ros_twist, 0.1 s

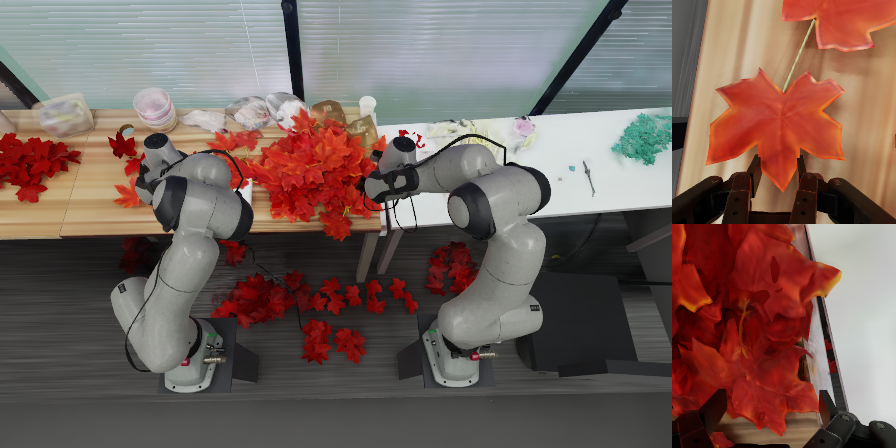R 514 -190 51, 3 15 -99, -18 -97 -15, 88. L 514 545 41, -2 17 -99, 98 17 1, 37. Camera -175 -14 1323, 41 -3 -91, -2 -100 2

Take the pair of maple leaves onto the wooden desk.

right_twist: {linear: {x: 0.000, y: 0.000, z: 0.000}, angular: {x: 0.00, y: 0.00, z: 0.00}}
right_gripper: {position: 0.088}
left_twist: {linear: {x: 0.000, y: 0.000, z: 0.000}, angular: {x: 0.00, y: 0.00, z: 0.00}}
left_gripper: {position: 0.022}
